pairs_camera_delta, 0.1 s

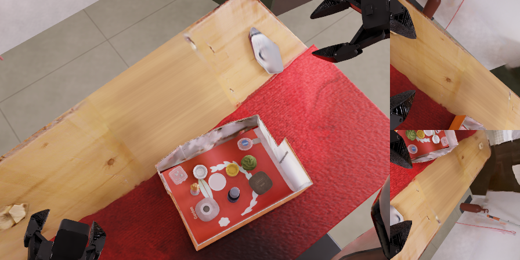R 248 -203 872, -80 15 58, 6 -94 33, 86. L -250 174 820, -10 -43 90, 91 32 26, 86. Camera 970, 0 -39 -92

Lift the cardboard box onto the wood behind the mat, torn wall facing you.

R: position x=+0 y=+20 z=+2 rotation rx=-0.6 ry=-2.4 rz=-8.2 grip=-5 | L: position x=+17 y=-2 z=-5 rotation rx=-2.8 ry=-1.1 rz=+9.7 grip=-6
